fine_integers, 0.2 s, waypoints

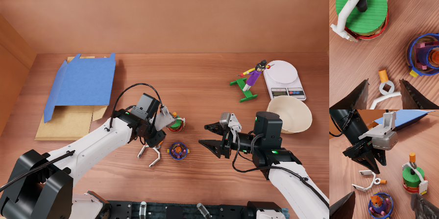R 243 -97 173, 30 90 -31, 89 -38 -26, 61. L 269 61 82, 15 -34 -93, -80 -59 9, 35. Camera 49 6 752, 44 5 -90, 3 -100 -4
24349,-9694,17289,-18032,-9588,-10668,6124,26912,6143,8202,25723,-12684,4174,3480

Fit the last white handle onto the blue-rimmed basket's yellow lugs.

23347,-9964,18645,-17849,-8423,-10504,6190,26134,6576,8408,28739,-9511,3772,3352
